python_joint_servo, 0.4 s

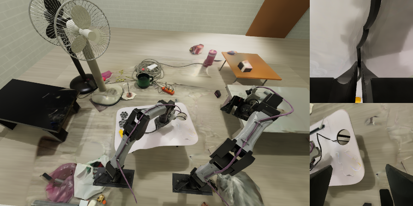R joints -45 94 102 -62 -43 -16, 336 -410 548, 78 18 -59, -6 -93 -36, 87. L joints -37 131 106 -65 0 17, 334 -6 279, 0 0 -100, -81 -59 0, 5. Camera -129 11 1126, 64 2 -77, 7 -100 3
right.servo_j([-0.778, 1.644, 1.786, -1.088, -0.748, -0.287])
right.gripper.move(0.087)
left.servo_j([-0.641, 2.293, 1.855, -1.128, 0.006, 0.303])
left.gripper.move(0.005)

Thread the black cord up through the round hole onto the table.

left.servo_j([-0.638, 2.292, 1.841, -1.131, 0.002, 0.302])
left.gripper.move(0.000)
